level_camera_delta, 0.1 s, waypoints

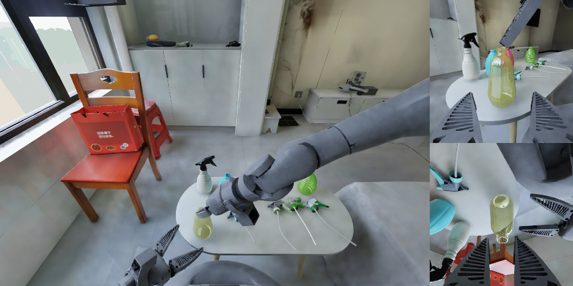R -41 556 369, -47 82 33, -58 -1 -82, 52. L -101 664 314, 63 25 74, 76 0 -65, 118. Base. Camera 735, 0 59 81, 100 1 0

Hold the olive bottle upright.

R580491507485521492502 L528515530500500500502 B500500500
